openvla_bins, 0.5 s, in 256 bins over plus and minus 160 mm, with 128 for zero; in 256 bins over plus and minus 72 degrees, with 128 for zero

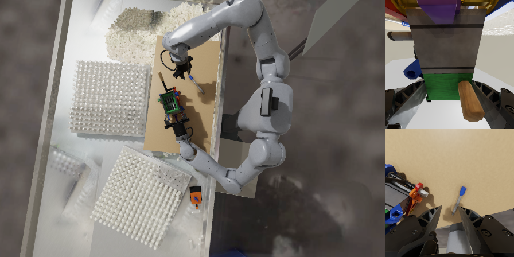R -36 -299 1015, 17 29 94, 60 -79 13, 35. L -112 -109 954, -30 -94 -16, -95 31 -3, 70. Camera 1167, 0 -7 -100

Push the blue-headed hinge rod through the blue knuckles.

131 96 154 120 146 145 102 128 128 128 128 128 128 90
